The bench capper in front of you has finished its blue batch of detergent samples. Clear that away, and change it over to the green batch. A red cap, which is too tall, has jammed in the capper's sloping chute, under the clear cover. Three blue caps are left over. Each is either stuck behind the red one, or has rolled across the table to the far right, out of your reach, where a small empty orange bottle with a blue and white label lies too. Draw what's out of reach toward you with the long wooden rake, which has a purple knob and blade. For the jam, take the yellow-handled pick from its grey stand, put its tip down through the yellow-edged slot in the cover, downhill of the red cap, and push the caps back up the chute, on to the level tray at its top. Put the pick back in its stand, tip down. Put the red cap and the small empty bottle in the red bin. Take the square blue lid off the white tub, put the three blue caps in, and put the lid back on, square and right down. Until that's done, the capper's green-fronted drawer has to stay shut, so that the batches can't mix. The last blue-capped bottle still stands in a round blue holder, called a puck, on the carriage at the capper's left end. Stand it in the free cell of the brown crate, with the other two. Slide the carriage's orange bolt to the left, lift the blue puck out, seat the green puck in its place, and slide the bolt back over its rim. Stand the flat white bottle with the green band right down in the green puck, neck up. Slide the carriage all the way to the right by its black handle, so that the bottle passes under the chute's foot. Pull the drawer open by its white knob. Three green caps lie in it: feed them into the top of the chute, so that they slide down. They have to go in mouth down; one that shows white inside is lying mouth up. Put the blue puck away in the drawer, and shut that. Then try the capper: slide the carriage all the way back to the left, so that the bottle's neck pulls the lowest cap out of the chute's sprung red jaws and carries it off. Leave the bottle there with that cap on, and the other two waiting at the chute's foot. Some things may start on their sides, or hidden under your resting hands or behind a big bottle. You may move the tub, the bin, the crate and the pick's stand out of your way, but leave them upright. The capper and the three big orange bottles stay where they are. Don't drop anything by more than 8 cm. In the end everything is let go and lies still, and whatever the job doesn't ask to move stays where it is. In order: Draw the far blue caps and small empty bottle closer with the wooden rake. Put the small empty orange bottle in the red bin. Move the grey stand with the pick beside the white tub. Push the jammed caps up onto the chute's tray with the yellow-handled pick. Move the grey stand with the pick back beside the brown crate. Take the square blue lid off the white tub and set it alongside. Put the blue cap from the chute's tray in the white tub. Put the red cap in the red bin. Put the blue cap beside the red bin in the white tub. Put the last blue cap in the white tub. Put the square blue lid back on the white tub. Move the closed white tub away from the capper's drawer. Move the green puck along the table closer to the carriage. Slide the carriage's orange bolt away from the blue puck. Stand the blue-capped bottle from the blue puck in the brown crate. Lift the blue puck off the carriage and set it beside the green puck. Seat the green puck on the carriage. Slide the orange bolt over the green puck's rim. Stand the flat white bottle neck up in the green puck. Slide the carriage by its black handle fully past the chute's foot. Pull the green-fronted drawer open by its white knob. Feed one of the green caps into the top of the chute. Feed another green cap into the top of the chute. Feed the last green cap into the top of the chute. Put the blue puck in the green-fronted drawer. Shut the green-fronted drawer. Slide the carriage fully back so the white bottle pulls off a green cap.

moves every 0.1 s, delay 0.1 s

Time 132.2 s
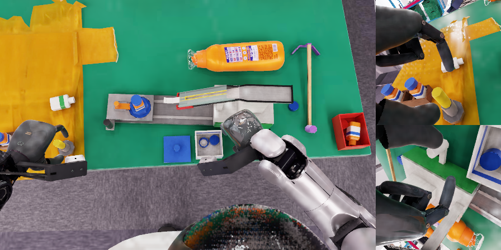C576 R532726296499600505451495587039e594690233 L417712290516599506485509402046e374670206

R568502491500504498500
R563503500499504498505
R559504510499504498500
R552506526500504498505
